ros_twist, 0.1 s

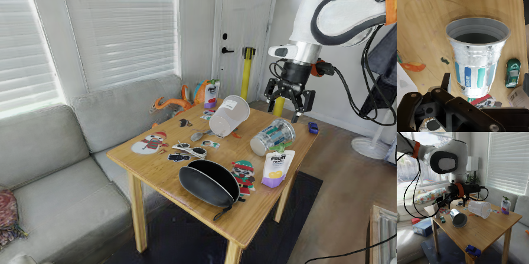R 467 -65 117, 5 17 -98, -92 38 2, 88. Camera 338 592 441, 47 -71 -53, -83 -56 1

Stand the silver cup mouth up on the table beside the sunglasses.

twist: {linear: {x: 0.000, y: -0.003, z: 0.002}, angular: {x: 0.00, y: 0.00, z: 0.00}}
gripper: {position: 0.088}
